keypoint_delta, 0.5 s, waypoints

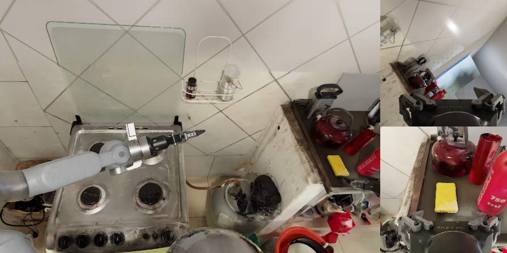R 803 893 492, -6 67 74, 100 -1 9, 101. L 106 663 511, 93 -9 35, 13 -81 -57, 101. Camera 957, 8 78 62, 99 -10 0

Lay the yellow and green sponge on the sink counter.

done
